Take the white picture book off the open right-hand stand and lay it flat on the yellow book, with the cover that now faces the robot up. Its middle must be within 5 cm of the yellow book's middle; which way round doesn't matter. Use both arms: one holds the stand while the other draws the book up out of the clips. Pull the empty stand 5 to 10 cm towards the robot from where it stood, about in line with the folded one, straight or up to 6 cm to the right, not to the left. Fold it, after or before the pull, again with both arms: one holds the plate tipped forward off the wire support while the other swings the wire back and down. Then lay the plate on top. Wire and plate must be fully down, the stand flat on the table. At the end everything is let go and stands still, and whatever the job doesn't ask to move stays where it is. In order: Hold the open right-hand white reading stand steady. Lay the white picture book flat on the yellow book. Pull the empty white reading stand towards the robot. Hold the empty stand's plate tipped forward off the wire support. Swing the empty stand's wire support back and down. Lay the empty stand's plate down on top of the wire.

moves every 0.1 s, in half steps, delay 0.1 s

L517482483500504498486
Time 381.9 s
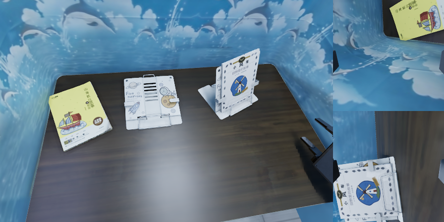C560 R628626313484536592505593464080e619604165 L429553300491582556509557418080e478442205

R502492502 L528462466500508498486
R502492502 L548434445503514494469e502482391
R500494502 L563416427503518492472e500484356
R500494502 L564406419505516493480
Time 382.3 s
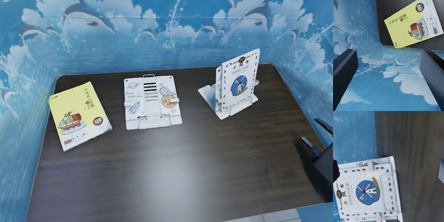C560 R628626313484536592505593464080e619604165 L440543287502583555505555417042e480441188

R500496502 L557404414507514493486
L547404411507510493495e502526342
L544406408507508493500e496538343
L546408404511506494500
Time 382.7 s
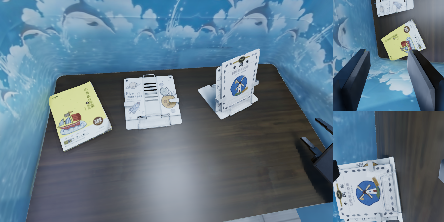C560 R628626313484536592505593464080e619604165 L453525267513582555501556417029e482446157

L541410401513502494500
L535414398515500494500e516590365
L535418396515496494500e513598374
L536422390520496491500
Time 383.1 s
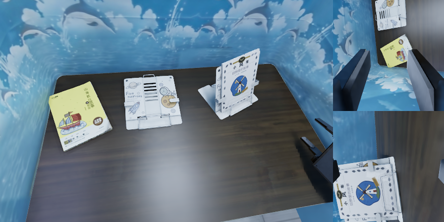C560 R628626313484536592505593464080e619604165 L462509244518578560505560420029e486463130

L533428388522494489500
L528438383525494486500
L524446378527496482500
L519460371531496475500e483658418
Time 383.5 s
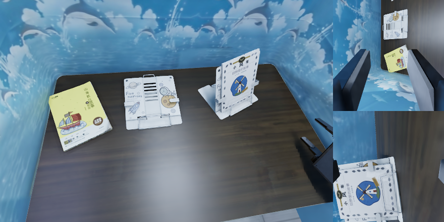C560 R628626313484536592505593464080e619604165 L470497218524567570516569429029e487490110

L516472369534498469500e477668431
L509482364534502465500
L498486364535502463500
L484492366535502459500
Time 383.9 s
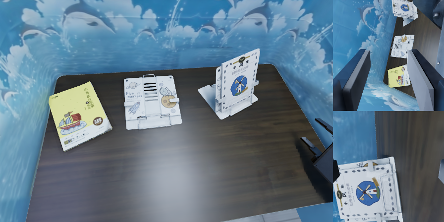C560 R628626313484536592505593464080e619604165 L472494190539542582536575444029e483521099

L472496366534504455500
L455504371533506451500
L439510376531506446500
L423518392528506444500
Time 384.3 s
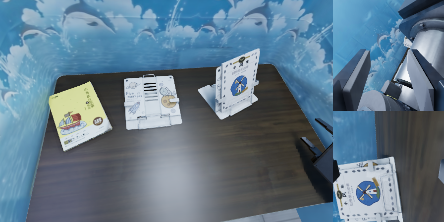C560 R628626313484536592505593464080e619604165 L464494162551507585562566457029e477545098

L410524408526506443500
L401532427524508443500
L394540440520508440500
L394548452516508440500
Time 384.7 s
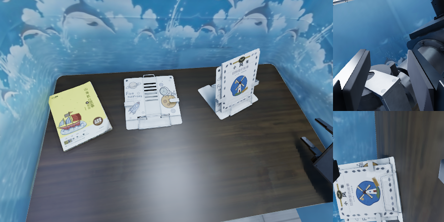C560 R628626313484536592505593464080e619604165 L444501146552472581583540461029e471559100

L397554461516508440500
L400564469514508439500
L402572478512508439500e497518508
L414578482512510439500e505510507
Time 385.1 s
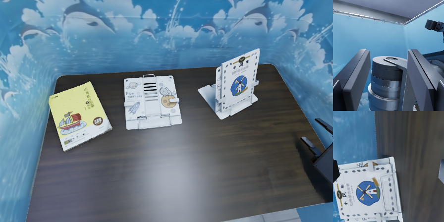C560 R628626313484536592505593464080e619604165 L422513139538444574590504456029e468567103

L422584483510510439500
L434592485510510439500
L445598487510510439500
L457600489510512441500e518496503
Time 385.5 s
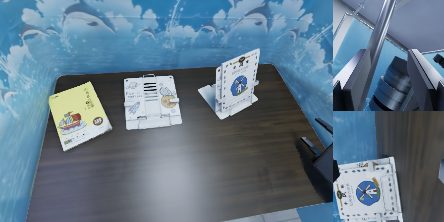C560 R628626313484536592505593464080e619604165 L408532136515428568578467447029e470569105

L465604490510512441500e513486496
L477606492508514439500
L489608494510514439500
L501608496510514441500
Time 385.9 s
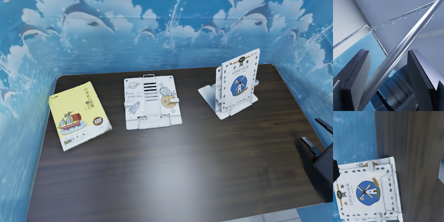C560 R628626313484536592505593464080e619604165 L403556134485423562546439435029e473568105

L509608497510514441500e508476489
L520606499510514441500e503466480
L528604501508518439500
L535598500510514443500
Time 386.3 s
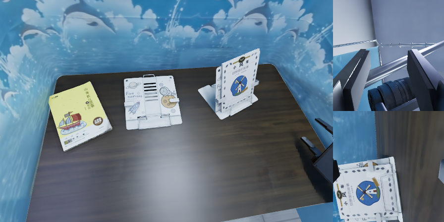C560 R628626313484536592505593464080e619604165 L406576134463429561512432428029e475566104

L538590500509512447500e502482490
L530566501507508461500e483478481
L520546501503508472500
L510524502500504486500
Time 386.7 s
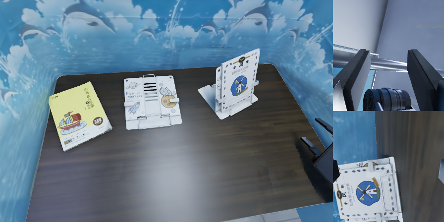C560 R628626313484536592505593464080e619604165 L412590134448440561486436425029e476563103

L504510501
L502504500
L500504500
L502504500
L502506502
L500504502
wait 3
L517516505502502488500
L537532510504506476500
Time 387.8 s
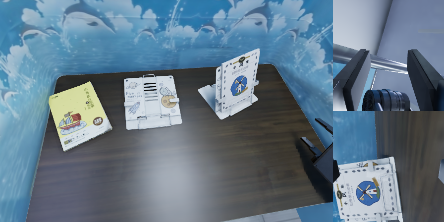C560 R628626313484536592505593464080e619604165 L413592135446443561482437425029e476562102

R483476505e510504502 L562552516507508459500e510476491
R466454511e496506510 L577568523507510444500e506468487
R462468534501494480479 L589570535506514440500
R466490557502492464479 L596564544508512442500
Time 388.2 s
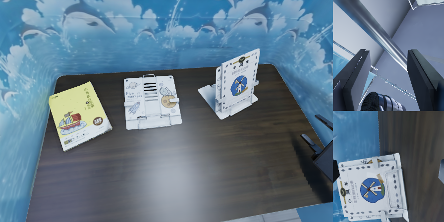C560 R623621316485538591512592464065e619606169 L429606141433463564454453425029e480557101

R472506570503490456471e498538571 L597552565505510444500
R477520577502488450475e516542576 L592544582505510446500e499460484
R481512576497486443482 L564530600506512454500e470472475
R482500574495486442488 L539526620507516457500
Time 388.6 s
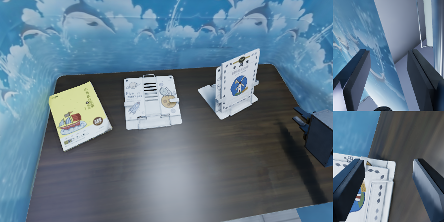C560 R619626330493545589551579465030e616613185 L447617159429489569434478428029e482551100

R483480568493486446500e496528599 L511514628508512467500
R484470560489486445500e505526604 L496508631509510473500e450520484
R489452555489486443500 L488506632510510475500e437540488
R486446546485486445500 L488504636512510476500
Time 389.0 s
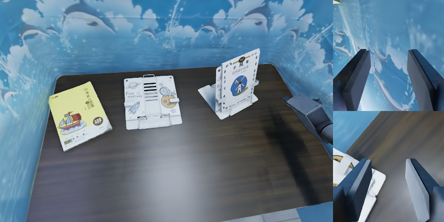C560 R617622343507555583585540466026e614618210 L447622190435503576424501434028e475554098

R485432542482484448500e504504636 L490502634510506477500
R488424538480482450500e516498649 L496502635510506477500e467572517
R492412533480478448500 L502500636510506475500e462586524
R490408525475478453500 L511500640512508474500
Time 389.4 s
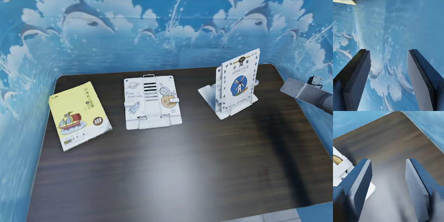C560 R615610348517564575597502475026e613616235 L447624215439510578423516438028e470566100

R487404520474472459500 L517498639513510472500
R485402518472468463500e510436658 L520500637513512472500e486588548
R486408514473464469500e520426649 L529498632511512471500e487590557
R485410516474458473500 L542496635509516469500
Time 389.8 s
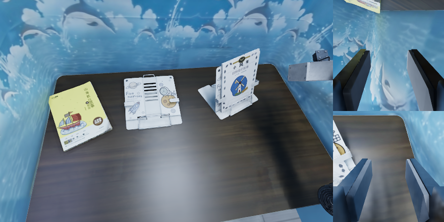C560 R612593349520576562596471504026e612604264 L452625244449517584424536446028e469582110

R476430512475454480500 L549496630508514467500
R469440513476450484500 L554496625508514465500e530568574
R466460511480448488500 L563496622506516463500e530562578
R463470514485446493500 L571496619504520464500
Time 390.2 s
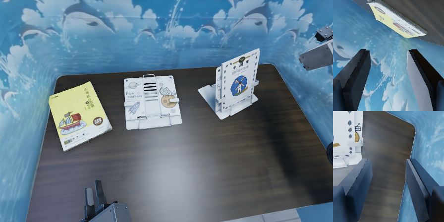C560 R604582350508585552580463547026e614591282 L465627270466526590430558457028e476595124

R458488511486444498500 L579496612500520462500
R454496511490444500500e493478515 L584496605497518459500
R450506510491442503500e491486507 L592494594493518454500e498560595
R442512509493440507500 L609486591491524454500e460576607
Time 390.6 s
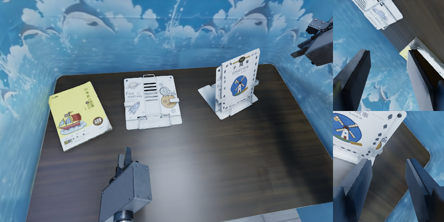C560 R594582353487589543550468581026e614585287 L484629292490538592446576463028e484604143

R438516508495442507500 L616480582487526453500
R434520509497442508500 L617476576487526453500
R431524511498442510500 L610472567487526453500e442554630
R429524511496442510500 L602474559486526451500e432544631
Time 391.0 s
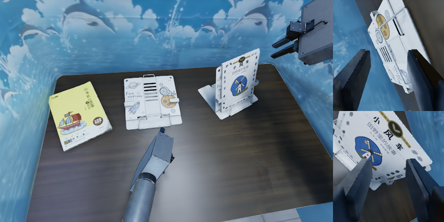C560 R579586355464588530510472595026e614583289 L510627307524547585471587461028e476616166

R432522509496442510500 L590470556488526451500
R434520509499442508500 L581470552488522449500
R444518507499444506500 L571470546490518452500
R452516506499448506500 L564472541491514454500e433506584
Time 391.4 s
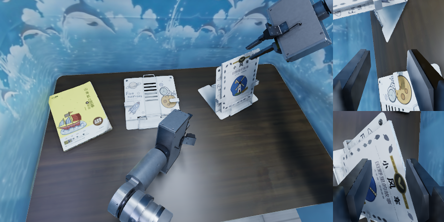C560 R565590356449586508468472590026e613578292 L530622316556538573499589454028e464622188

R466510507499464504500 L543480532493510466500e434504566
R479504505500476502500 L525492520497508483500
R491500503500488500500 L511494510499502492500
Le487500508
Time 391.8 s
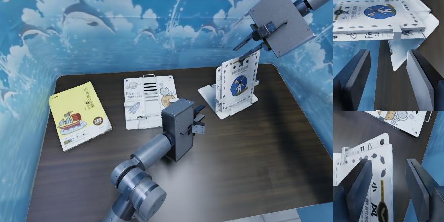C560 R559592357447585497450472582026e614573295 L537619321566530569512586451028e456622197

Le487500506
hold
hold
hold
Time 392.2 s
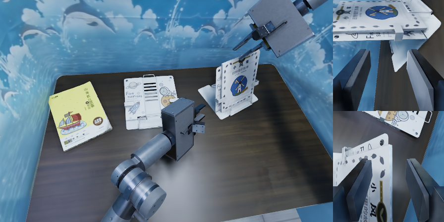C560 R559592357447585497450471582026e613573295 L537619321566530569513586451028e456622200

R494510499 L519512517
R490522500 L537526535
R486534500 L560540557502502500500e518486562
R480542497498502500500 L577552574502504502500e523476583
R484540497 L566546564
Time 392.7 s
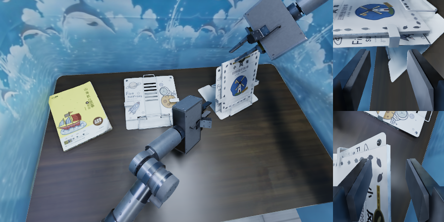C560 R557598358447585498451471582026e613575294 L548629331566530568511587451028e460620208

R488534500 L554530554
R493526503 L540516539
R496520501 L528508527e504484539
R498510500 L514500514500500500482e491492527
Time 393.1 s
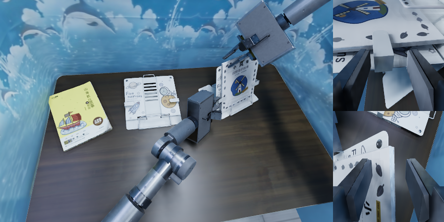C560 R555603358447585498452471583026e612577293 L558633340567530568512586451028e465616218

L503500505502502502482
L500502500502500500494
L498500502502500500494
L500500502500500500494
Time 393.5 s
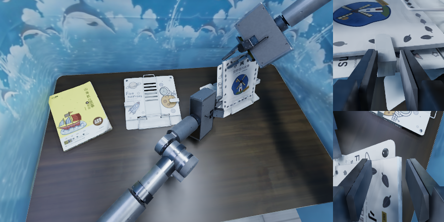C560 R555604358447585498452472583026e612577292 L558632341567529568511587452017e464615220

R506496491 L500500500500500500504
R509490483496500499500
R514486474492500497500 L500502500
R520482467493500495500 L500502500
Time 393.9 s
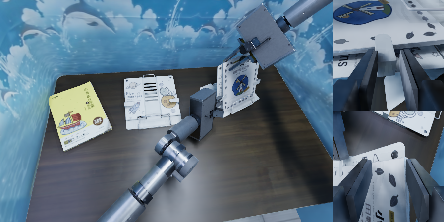C560 R557602354448585495451475583026e612578292 L558632341567529568511587452017e464615220

R525488460491500494500 L503502494507504507500e480500511
R528494456489500494500 L506500489516508515500e476500510
R530498454489502494494 L507502485520510524506
R530500452491502492494 L509502483522510524500
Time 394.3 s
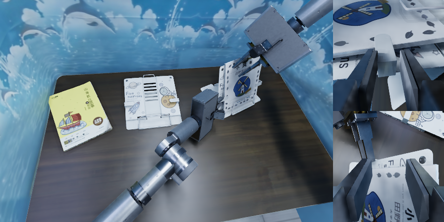C560 R562600344452587488450485585022e613580291 L559632339567529568501591460017e461615221

R528506456491500494495 L511502484521510520500
R523508459491500494500 L509506485519508519500
R519508469493500495500 L506504489515506517507
R514508476494500497500 L506504491510506512500e487500506
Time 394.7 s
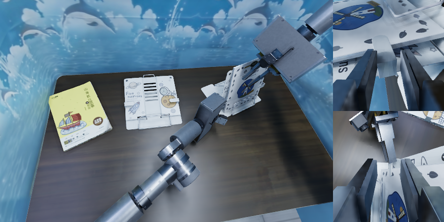C560 R568601336456588482449492586018e614583289 L561632337567529569486595474018e460615221

R500506502498518500493 L503502494505504505500e487500508
R485502528500534500493
R489500516500520500486
R496500501500502500488
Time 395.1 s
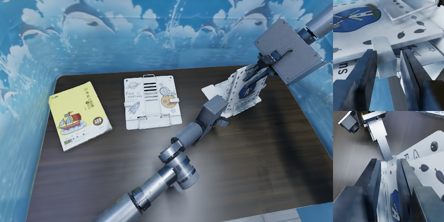C560 R567602338455588488463494593000e613584287 L562632336567529568483596476018e459615221

hold
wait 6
R500480502500500500515
R497462506500500500515
R494460525504494503516
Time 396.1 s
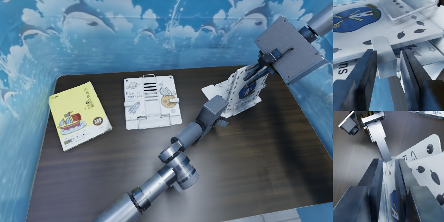C560 R567599338455588488462494592014e613582289 L562632336567529568483596476018e459615221

R491466543508486503511
R493480541506488503505
R496490536504490503500
R499496518504494501500
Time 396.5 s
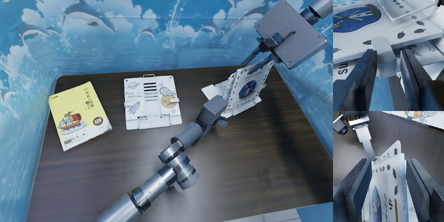C560 R565594346454588487454489588027e613575294 L562632336567529568483596476018e459615221

R501496504
hold
hold
hold
R494514499 L500500500500500500514
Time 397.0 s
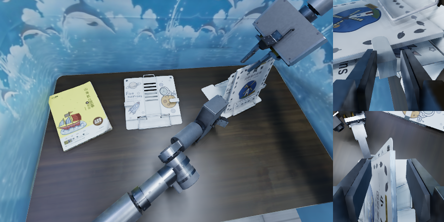C560 R565594347454588487454488588027e613574294 L562632336567529568483596476018e459615222

R488526498501500496500 L500498500500500500506
R492526497 L505498505489500490495
R496520499 L511498508481500481500
R498512500 L507498507489500490490
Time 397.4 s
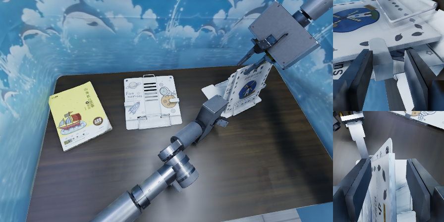C560 R563598347455588488454488588027e613576293 L563633336569529566490595469024e458615223

R500506500 L501498504498500500491
R503502494
R506498487
R512496480498500500500
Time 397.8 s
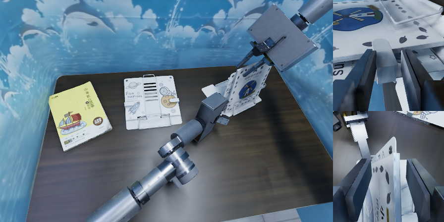C560 R564599345455589488453489588027e613577292 L563632337570529566490594469019e458614225

R514496476496500499500 L500502500500500500506
R514504474496500497493
R515512470496502497493
R515516470496502499495 L503502496505502505500
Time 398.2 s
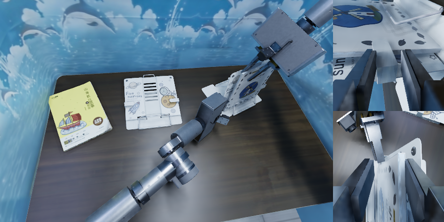C560 R567600340457589485453492588021e613580291 L563632337570529566490594469019e458614225

R514516474496500499500 L503502492512504510500
R512514478 L504502490511504510500
R509512483498500498500 L503502492507504507500
R497508506498506498492
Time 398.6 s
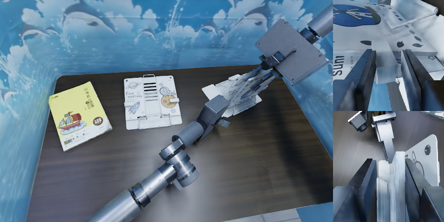C560 R569602335457589484453494588019e614584289 L564633335570529566483596476019e458614224

R485504528498510500492e506490511
R491502517498504500486e509492510
R501500504500500500488
R500498502500502500495
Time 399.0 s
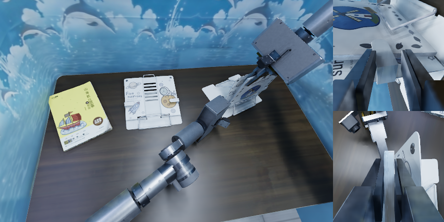C560 R567603338457589484456495590005e615583289 L564633335570529566483596477019e457614224

R502500500500502500495
R500500500500500500495
hold
hold
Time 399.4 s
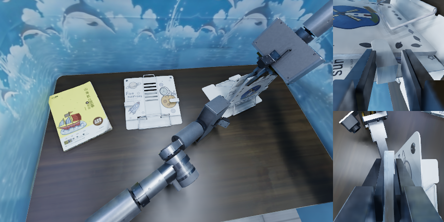C560 R568603338457589484457495590005e615582290 L564633335570529566482596477019e457614224

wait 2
R497492506
R494484511498496500496
R497466508
R500450502
R500442502500500500496
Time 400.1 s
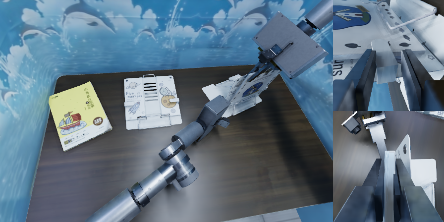C560 R568597339458589482456497590005e614578293 L564633335570529566482596477019e457614224

R498438502
R497440504498500498496
R497444504
R501460494502502500496 L498500498500500500514
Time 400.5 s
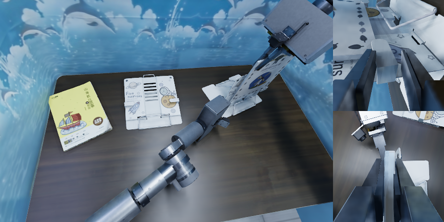C560 R567585339459589482456498590005e613571296 L564633335570529566482596477019e457615224

R504476487502504502496e510502502 L496498497500500500511
R504488476502510502495e509520493 L477492480500500500505
R505496468504514501495 L462484463
R487502455504518501495 L439486465497488508507
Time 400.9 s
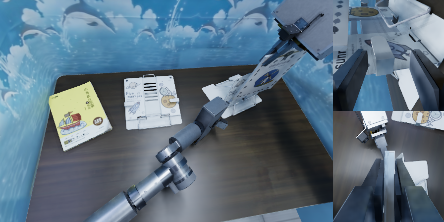C560 R568581335457589487464496593005e612572295 L559632331569530566482595477033e455616220

R471504444504520501495 L423486475492476513506
R461496467498520510495 L412482481491462515506
R456486495493520517495e490514486 L401482488493450519505
R444476507486530524495e488508488 L402474467503448505500
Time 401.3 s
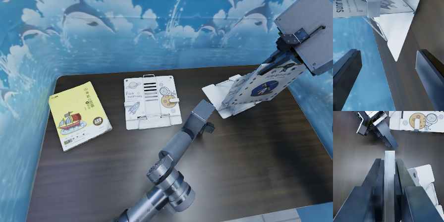C560 R560579328449586493480496598005e606578289 L538629328543542580475591466044e461620201

R436470518481542529495 L403466449515448492500
R441474525475542530495 L418468430520460477500
R450480532468540531495 L438458419527472462500e557464331
R458494548463538528495e497506493 L448448420524482455500e542458359
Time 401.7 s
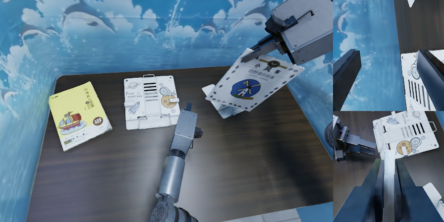C560 R548573335430572499513514598005e602579286 L521616316521519596501598481044e477617172

R462506557462536524495e510506500 L460442426518490450500
R472526570460538520495 L462438439516492452500
R467536576458538519495 L467434442516496452500e358542491
R463546575456538519495 L476438451517500460500e348546511
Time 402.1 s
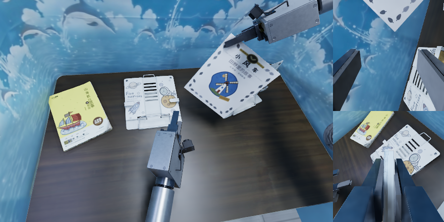C560 R541577351419559503536546581005e602580285 L513604305517501599537593492044e474614156

R463554577457538517495e510502502 L486450461514504474500e384532517
R462558569457536515495e513504504 L495480483505504493500
R469562564455536513495 L501496496
R465548537451532512495 Le482506511
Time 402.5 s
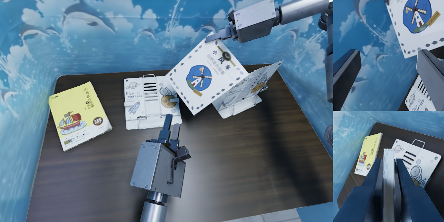C560 R533590367415551510549573547005e602580285 L511598300518493598547588497044e457619158

R465532514449528512495 Le477508514
R471508477450518508495
R477490445450506506495
R484488453465500504495e506502503
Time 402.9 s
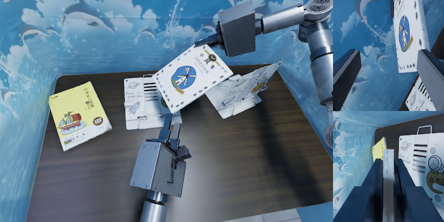C560 R527594363413549503549587506005e600579285 L511597300518493598547588498044e456620159

R492488464477498502495e513504504
R501500482488498498495 Le484504510
Le486504510
hold
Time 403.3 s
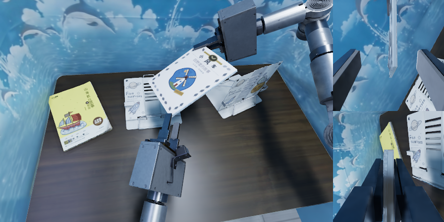C560 R526591358412548497548588498005e600579285 L511597300518493598547588498044e455620160

hold
hold
L505500521
L509500542
L511496559
